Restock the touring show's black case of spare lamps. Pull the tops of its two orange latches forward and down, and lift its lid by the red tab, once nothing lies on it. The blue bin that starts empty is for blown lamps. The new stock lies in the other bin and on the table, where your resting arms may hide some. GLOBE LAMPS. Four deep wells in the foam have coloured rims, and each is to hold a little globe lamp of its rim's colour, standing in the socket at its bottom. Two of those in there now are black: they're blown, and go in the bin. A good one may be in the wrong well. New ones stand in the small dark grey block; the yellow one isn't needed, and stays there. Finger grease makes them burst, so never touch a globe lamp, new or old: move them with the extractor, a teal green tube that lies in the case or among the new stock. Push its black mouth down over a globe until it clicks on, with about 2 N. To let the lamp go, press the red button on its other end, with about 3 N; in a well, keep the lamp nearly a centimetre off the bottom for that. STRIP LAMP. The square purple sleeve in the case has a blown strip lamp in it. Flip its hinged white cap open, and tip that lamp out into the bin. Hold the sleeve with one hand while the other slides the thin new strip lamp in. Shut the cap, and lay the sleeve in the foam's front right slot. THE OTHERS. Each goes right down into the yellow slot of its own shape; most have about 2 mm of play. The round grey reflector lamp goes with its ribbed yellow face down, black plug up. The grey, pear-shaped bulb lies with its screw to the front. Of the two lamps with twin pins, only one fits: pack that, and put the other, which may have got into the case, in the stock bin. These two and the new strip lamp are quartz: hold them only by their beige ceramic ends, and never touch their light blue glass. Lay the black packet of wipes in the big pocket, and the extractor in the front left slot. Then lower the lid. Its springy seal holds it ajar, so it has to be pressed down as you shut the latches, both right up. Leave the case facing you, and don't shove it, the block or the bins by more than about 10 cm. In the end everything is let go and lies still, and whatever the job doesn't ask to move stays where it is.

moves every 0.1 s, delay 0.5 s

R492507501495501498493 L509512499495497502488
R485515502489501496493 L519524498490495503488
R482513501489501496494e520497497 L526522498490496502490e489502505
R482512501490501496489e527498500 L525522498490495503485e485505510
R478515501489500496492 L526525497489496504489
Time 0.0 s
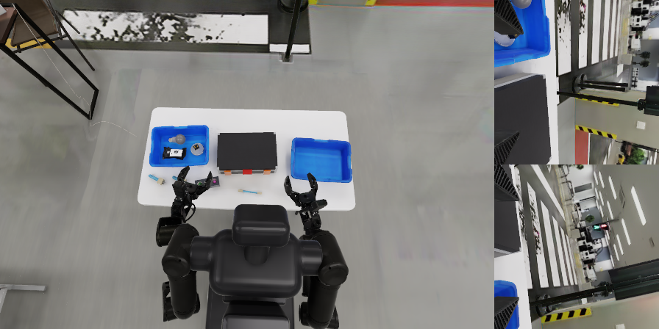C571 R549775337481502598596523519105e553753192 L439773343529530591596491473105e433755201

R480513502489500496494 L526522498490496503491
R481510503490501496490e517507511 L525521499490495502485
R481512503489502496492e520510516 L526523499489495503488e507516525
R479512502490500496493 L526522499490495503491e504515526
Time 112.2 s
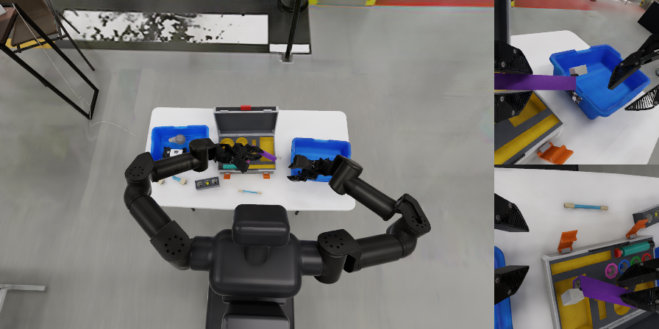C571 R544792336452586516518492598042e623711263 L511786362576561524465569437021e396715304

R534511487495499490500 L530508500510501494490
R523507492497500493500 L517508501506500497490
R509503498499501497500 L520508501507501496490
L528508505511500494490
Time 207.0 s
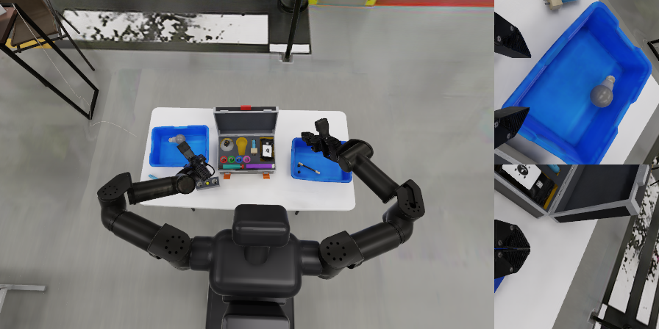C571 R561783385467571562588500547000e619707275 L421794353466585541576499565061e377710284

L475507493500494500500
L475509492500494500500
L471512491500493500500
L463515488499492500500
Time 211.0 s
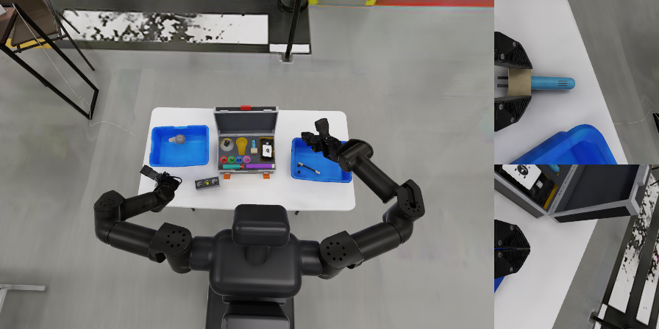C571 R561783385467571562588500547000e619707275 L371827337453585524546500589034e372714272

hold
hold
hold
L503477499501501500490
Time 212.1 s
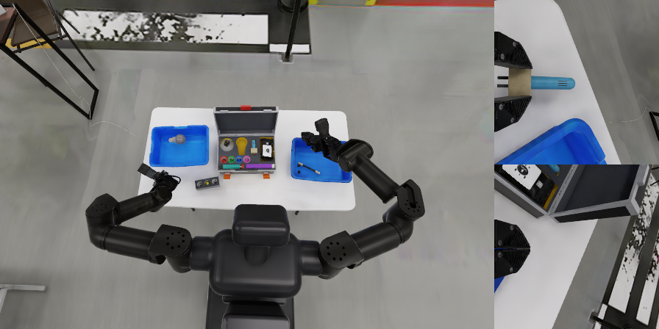C571 R561783385467571562588500547000e619707275 L372816337453584527548498588034e370709266

L535458500506515504490e499482484
L536461505505516505490e500484493
L535474513502517505490
L529485518500515506490
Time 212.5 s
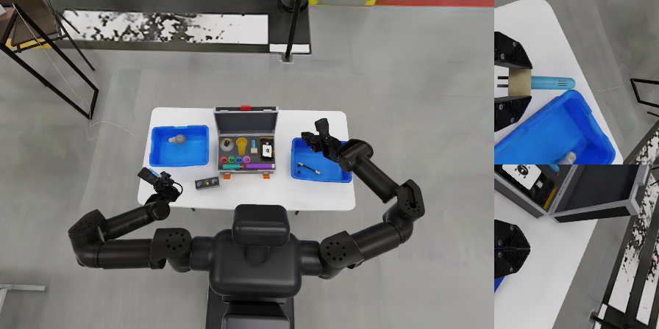C571 R561783385467571562588500547000e619707275 L383795334457577546561488578034e366702251

L520491517501511504490
L519496522500510504490
L519503527498512505490
L518502526498511504490
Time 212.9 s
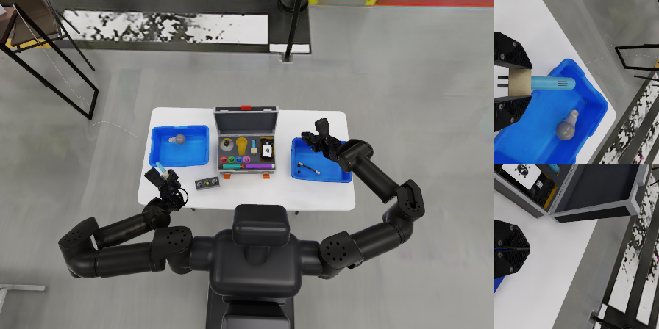C571 R561783385467571562588500547000e619707275 L397780335464571561578487561034e366697245

L513507526498509503490
L513512529497510502490
L512516532496511502490
L508517532497509502490
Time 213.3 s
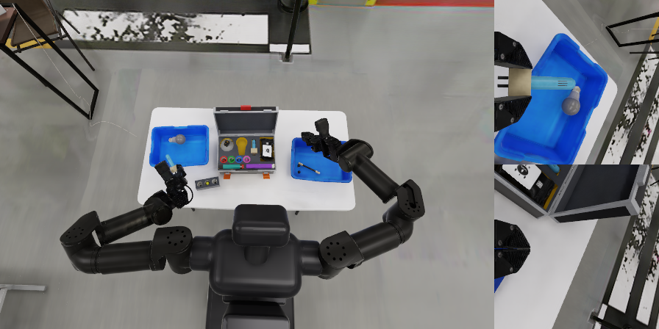C571 R561783385467571562588500547000e619707275 L406778342470570565588494547034e366698250

L506520531497508501490
L505522529496509500490
L502512519497505500490
L500512518498504500490
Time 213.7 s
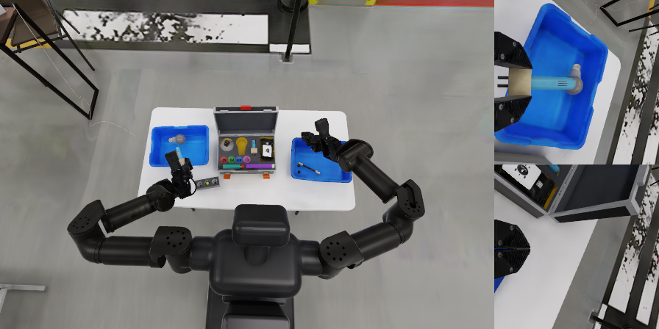C571 R561783385467571562588500547000e619707275 L413783352478572565595500532034e367703259

L502520523496506499490
L501525527495507499490
L499513519498504500490
L499514518498504500490e507511511
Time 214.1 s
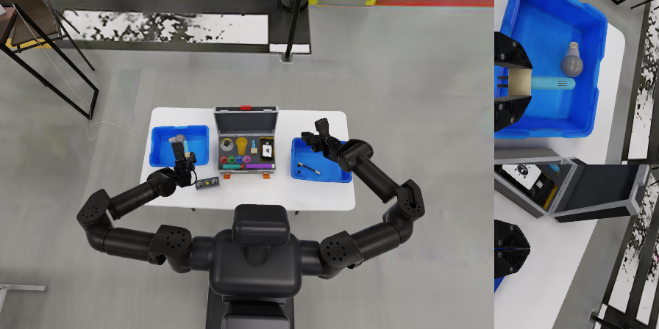C571 R561783385467571562588500547000e619707275 L416791363485576563598502520034e370707269

L501521522496507499490e511514516
L500527526495507498490
L497516517497503499490
L498517515498503500490
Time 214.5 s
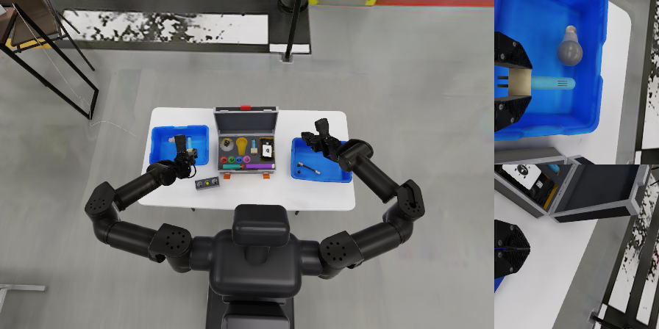C571 R561783385467571562588500547000e619707275 L417799371491580560599502512034e373710276

L500523516497504499490
L500525516497504500490
L497514510
L498513503
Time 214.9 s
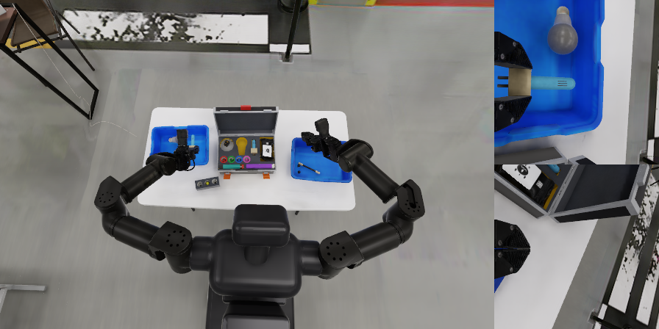C571 R561783385467571562588500547000e619707275 L418807379498583556600501503034e377714282

L498515501
L500518498
L499514499
L499511499
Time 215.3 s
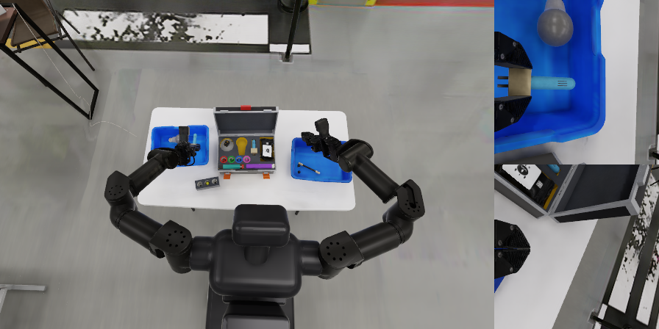C571 R561783385467571562588500547000e619707275 L418815385501585553600500498034e382718288

L499507499
L500507499
L500508500
L499509499
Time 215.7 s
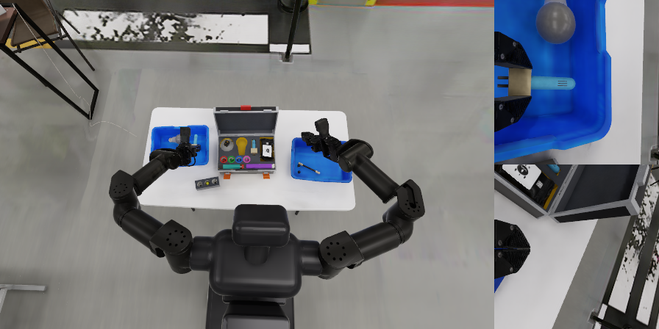C571 R561783385467571562588500547000e619707275 L418820386501585553600500497034e384720290

L499509498
L499506499
L500504499
hold
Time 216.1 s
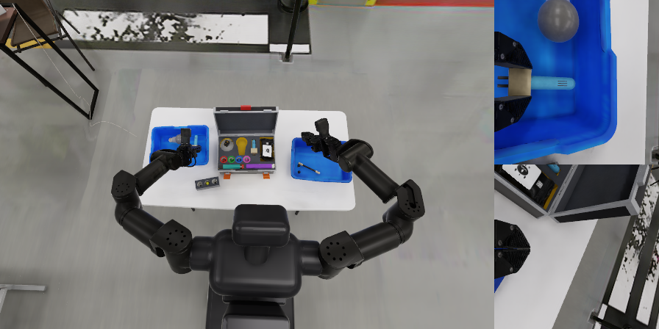C571 R561783385467571562588500547000e619707275 L418823386501585553600500497034e385721290

hold
hold
hold
hold
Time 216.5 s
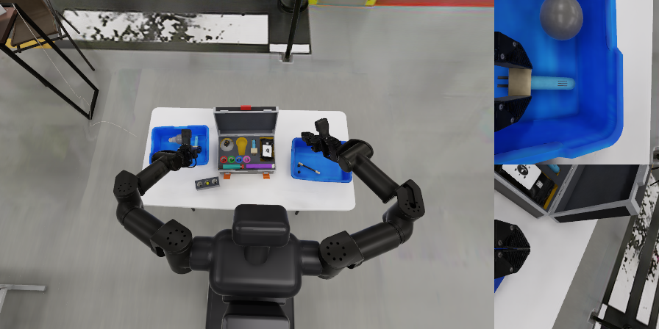C571 R561783385467571562588500547000e619707275 L418825386501585553600500497034e385722291

hold
hold
L500500500500500500516
L500500500500500500516
L500500500500500500513
L500500500500500500506
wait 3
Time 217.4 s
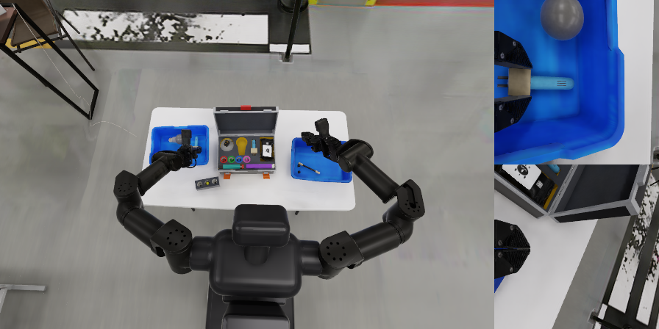C571 R561783385467571562588500547000e619707275 L418825386501585553600500497039e386722291

hold
hold
hold
L500478500
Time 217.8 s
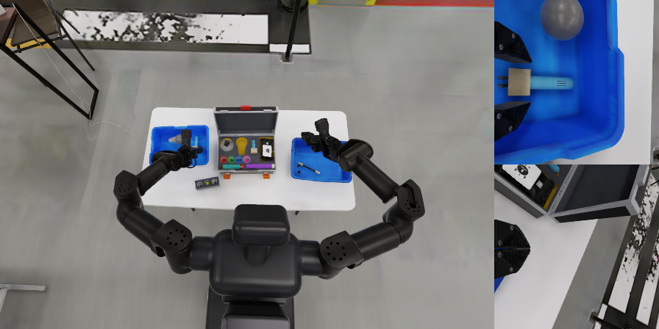C571 R561783385467571562588500547000e619707275 L418825386501585553600500497049e385722290

L499456500
L495450508504506501500
L492460511506512503500
L488477509506515505508
L487485510506516506508
L486493507506516507510
L485494508507515506506
L485497508506515506508
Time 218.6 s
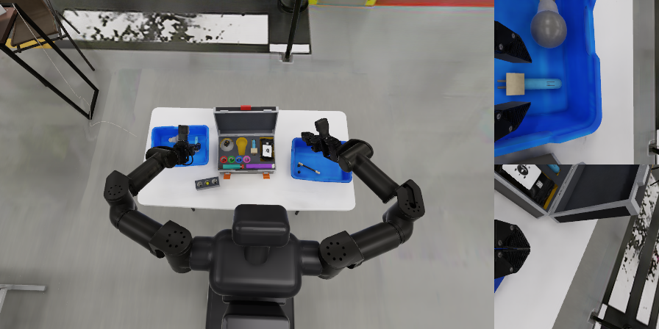C571 R561783385467571562588500547000e619707275 L417812386503584554600502491049e381716288

L485498509506515506506
L485499509507515506508e498505494
L483501508507515506506e498506494
L484504507506514506508
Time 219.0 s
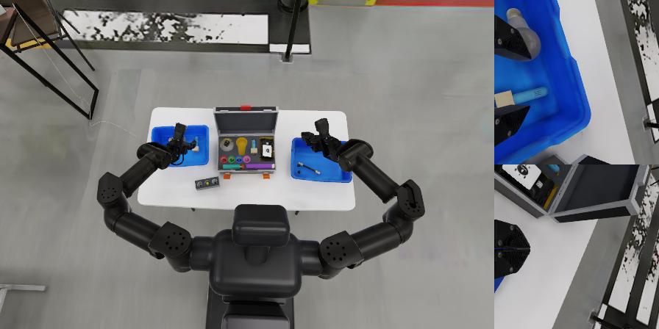C571 R561783385467571562588500547000e619707275 L412806390510579560594512469058e378713285

L483505508506514506506
L486508507505514505508
L487509505504512505506
L489508504504509504500
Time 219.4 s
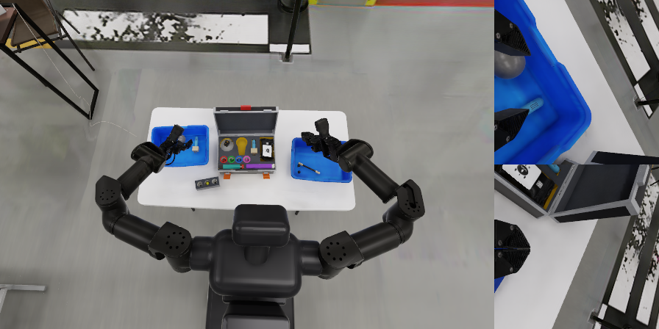C571 R561783385467571562588500547000e619707275 L407805394519574565583523449066e377713283

L491507503503507503506
L493507503502506503505
L494506503502505503500
L495506503502505502500
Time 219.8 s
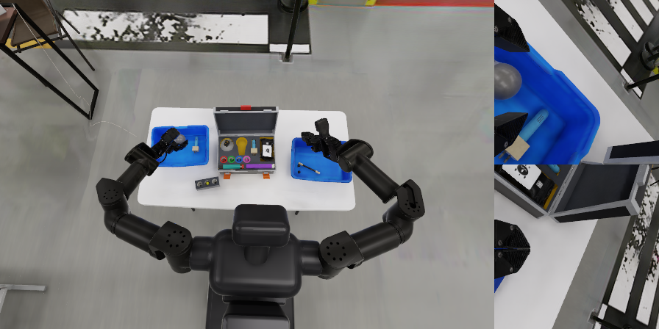C571 R561783385467571562588500547000e619707275 L402807397527570566569534436075e378716283

L494506502502506502500
L494505502502504502500
L496503501
hold
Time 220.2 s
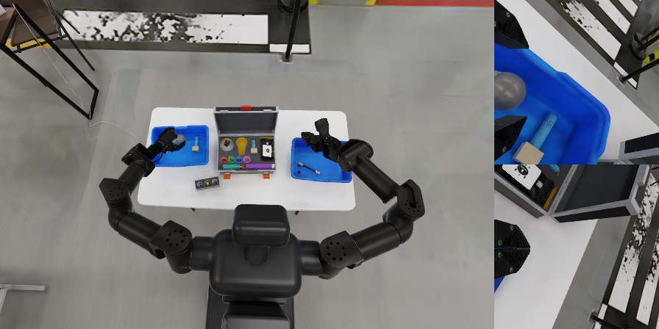C571 R561783385467571562588500547000e619707275 L399809399531569566560540431081e380719286

hold
hold
L501512499
L501524499500498500500
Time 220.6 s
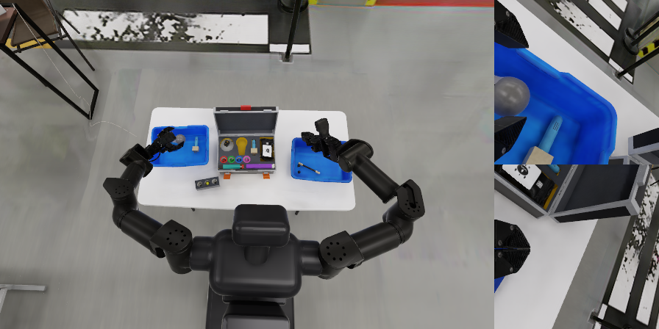C571 R561783385467571562588500547000e619707275 L397811400533567566554543428082e383721287

L499528498
L498525498
L497517499
L498511500
L498503501500499500462
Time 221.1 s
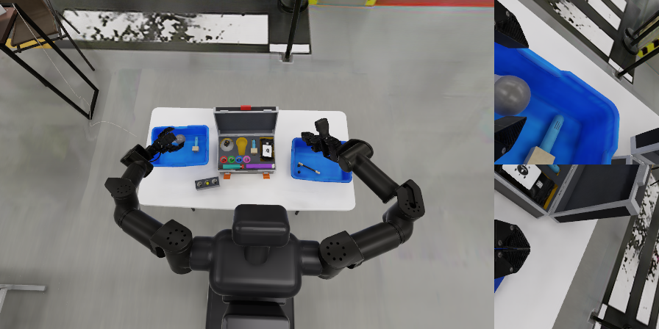C571 R561783385467571562588500547000e619707275 L398814400533567566554544428082e384723288

L499501500500500500462
L500499501500500499469
L499500501500500500486
L500499500500500500486
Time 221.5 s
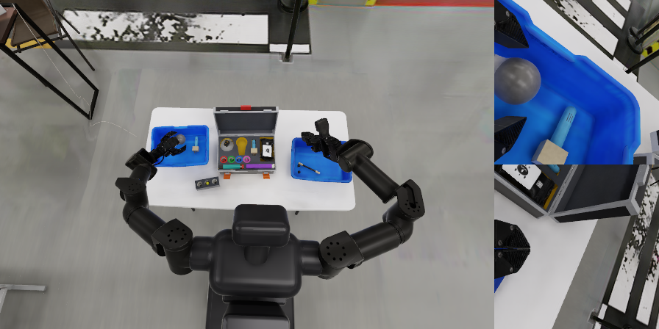C571 R561783385467571562588500547000e619707275 L398823399532568566555543429082e389729291

L500499500500500500486
hold
hold
hold
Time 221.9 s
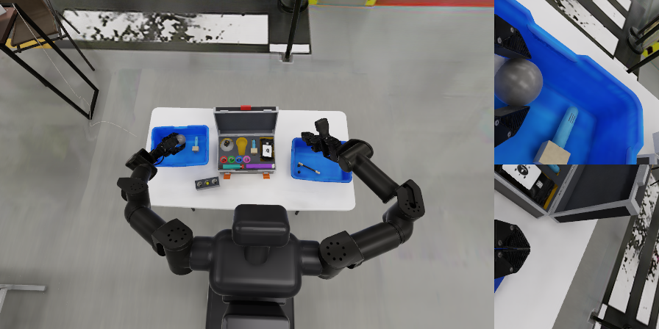C571 R561783385467571562588500547000e619707275 L397823399532568566555543429058e390730291

hold
L501476500
L502452499500498500490
L517444494499492497490
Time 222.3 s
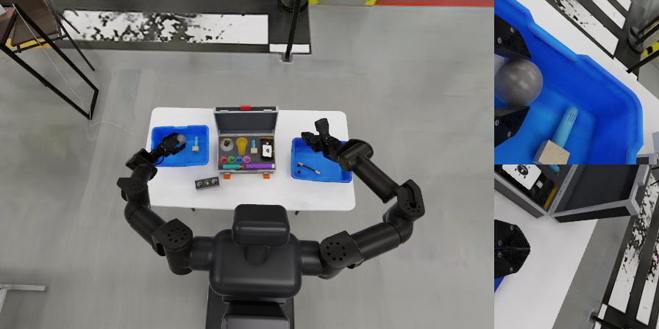C571 R561783385467571562588500547000e619707275 L398823399533568566555543429058e389729290

L538455485497487495490
L547467482496487494490
L541473486497488495490e491491487
L531480489497490496490e496497493
L533483489497489495490
L532485489496486495490
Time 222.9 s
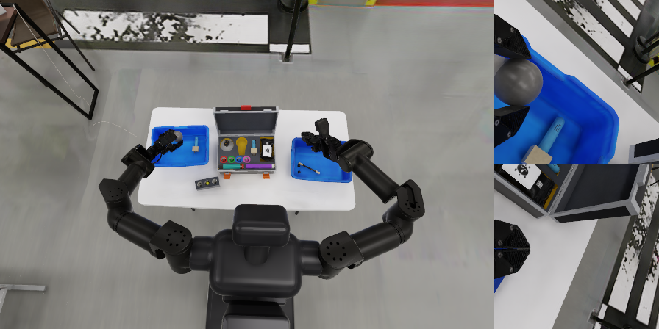C571 R561783385467571562588500547000e619707275 L399808397526569567563540434058e379717284

L529487492497490496490
L531488494497490496490
L532491494496486496490
L531491496498490497490
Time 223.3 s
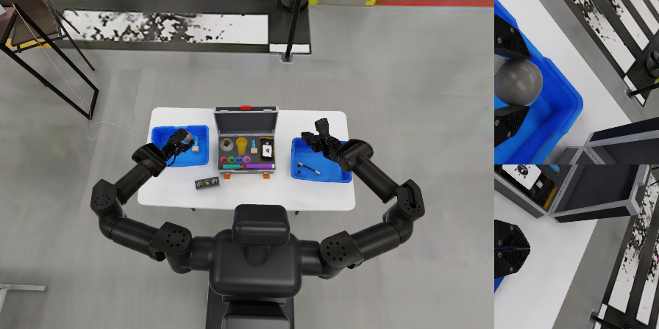C571 R561783385467571562588500547000e619707275 L413799391518572567577532445058e375712279

L529493497498490497490
L531496495496486496490
L529498496496490496490
L527499497496489496490e516517513
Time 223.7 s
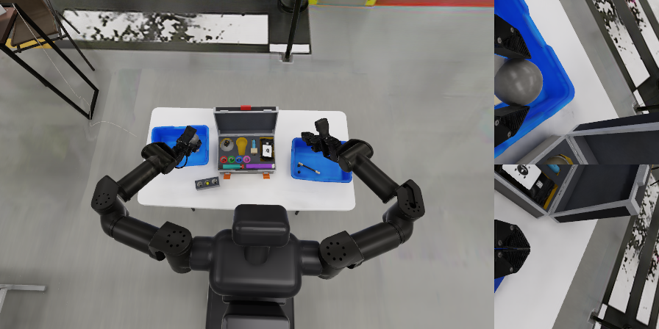C571 R561783385467571562588500547000e619707275 L424795387509575566588525459058e377712282

L528499498496484496490e521521515
L529501497497490496490
L525503498497490496490
L528503499496485496490
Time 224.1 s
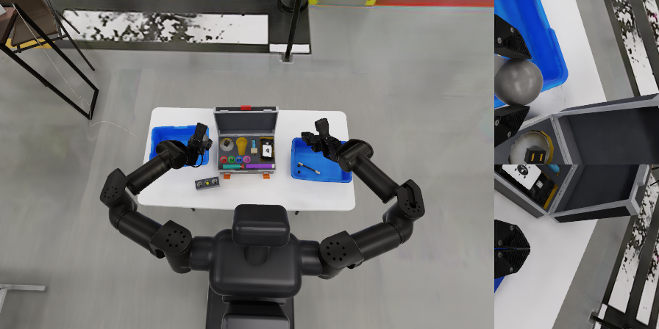C571 R561783385467571562588500547000e619707275 L436793386502577563595519473058e382716289

L528503498496490496490
L526504500496489496490
L527505503496484496490
L529506499496490496490
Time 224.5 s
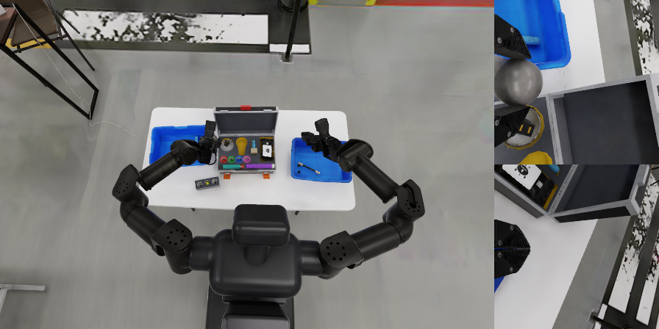C571 R561783385467571562588500547000e619707275 L446793385496580559599513489058e389722295

L524508501496490497490
L526509506496485497490
L528508503496489497490
L524510504496489497490
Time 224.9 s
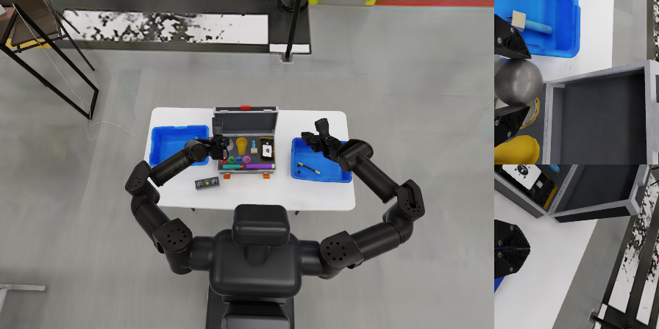C571 R561783385467571562588500547000e619707275 L457794385489584554599508508058e398727300

L522512507496487497490
L526512505496489496490
L516514504497491498490
L509514503498494499490e516497506
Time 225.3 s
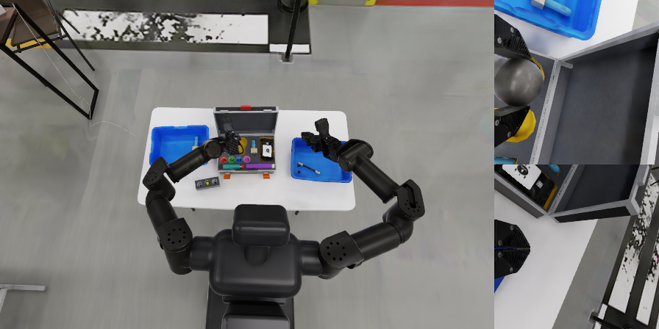C571 R561783385467571562588500547000e619707275 L469796386485587547597503524058e411732306

L507514501498496499490e511496505
L505510503499497500490
L505508502
L505506501500498500490
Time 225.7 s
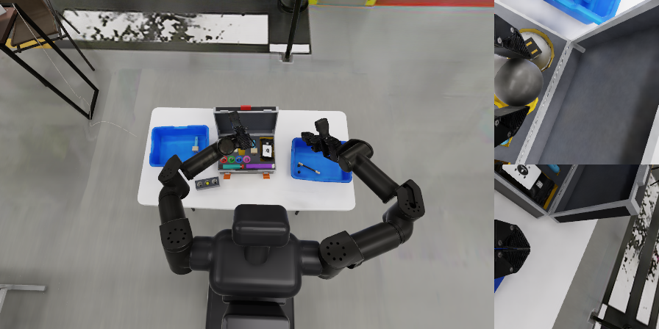C571 R561783385467571562588500547000e619707275 L478800389483590540592500539058e423735309

L503506501500498500490
L505507500499498499490e506495504
L503508500e505493505
L502504502
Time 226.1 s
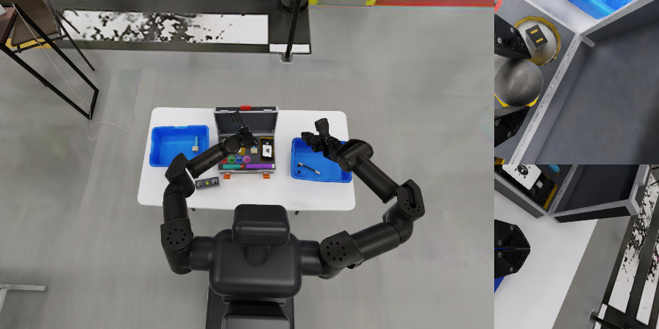C571 R561783385467571562588500547000e619707275 L481805390482591537590500544058e428734311

L501502501
hold
hold
hold
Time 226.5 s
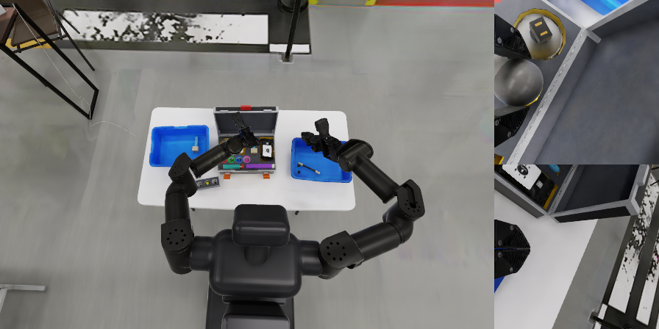C571 R561783385467571562588500547000e619707275 L482808390482592536589499546058e431734312

L500501500506499503490
L500503500511499506490
L502507495512500507490
L502507496513500507490
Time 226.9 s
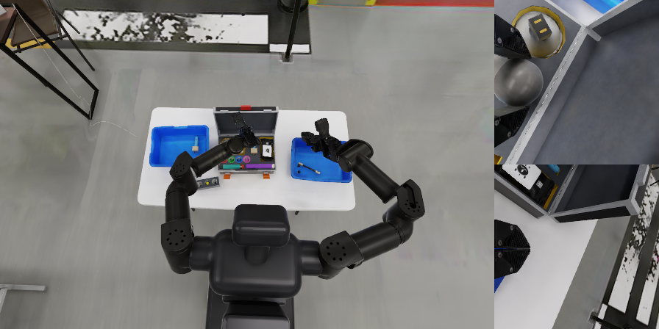C571 R561783385467571562588500547000e619707275 L483809391482592536589500547058e432734312

L502506496513500507490
L502507496513500508490
L501505496507500505490
L500505496
L498501499
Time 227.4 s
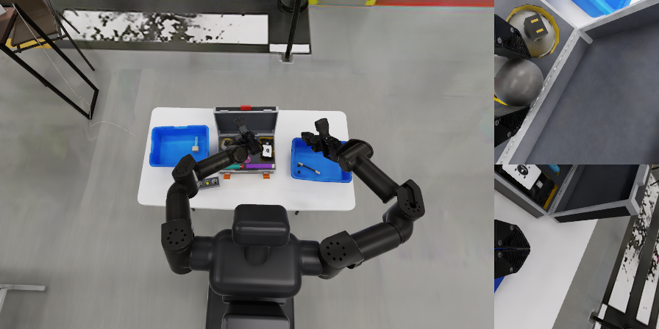C571 R561783385467571562588500547000e619707275 L482809392474583550588499548058e432737310

L498501499
hold
hold
hold
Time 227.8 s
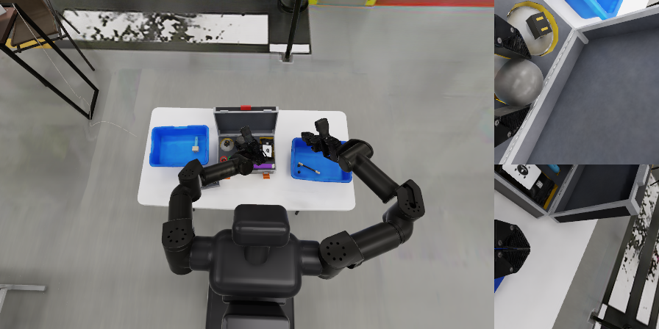C571 R561783385467571562588500547000e619707275 L483811391468573561588499548058e435741308

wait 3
L500500500499498499490
L501500499498495499490
L501502500498496499490
L502504500
L500506500
L502507499
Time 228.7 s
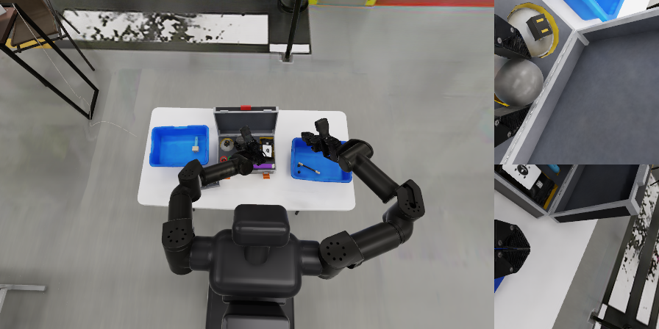C571 R561783385467571562588500547000e619707275 L483811391467573560588499548058e435741308

L502504500
L501502500
hold
hold
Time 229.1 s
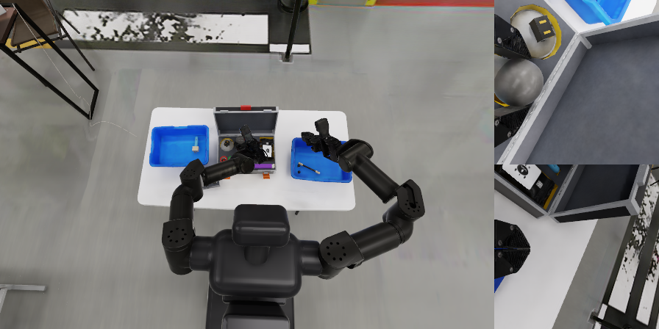C571 R561783385467571562588500547000e619707275 L483812391466574557585499552058e437741308

hold
R494487504500501500500 L501500500500500500514
R488474509500502500500 L501500500500500500514
R482463513502502500500 L501500500500500500511
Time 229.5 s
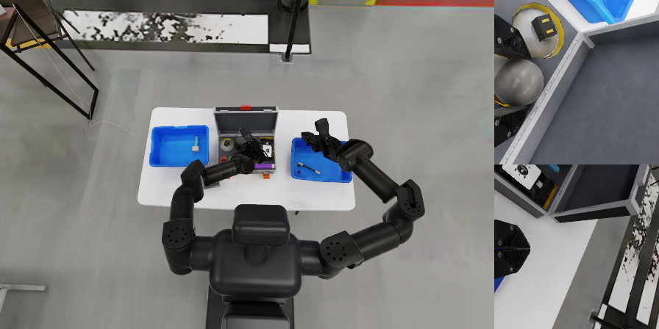C571 R561783385467571562588500547000e619707275 L483813391466575557585499552058e438741308

R486474509 L500500500500500500505
R486476509501501500500
R484473510500502500500
R481465514501502500500
R487475511 Le500494504
